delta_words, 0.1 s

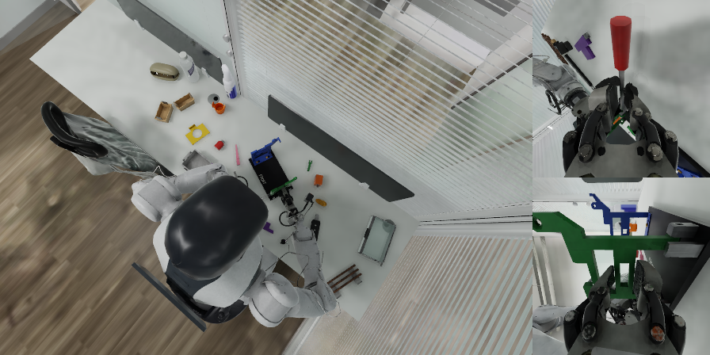R 91 1227 214, -37 0 93, 1 100 0, 28. L -75 1279 147, 55 69 -47, -35 70 63, 5. Camera 1312, 1 98 22, 100 -1 0

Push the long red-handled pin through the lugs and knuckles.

R right 0 tipaway 0 close 2 L right 3 up 1 tipaway 0 close 5
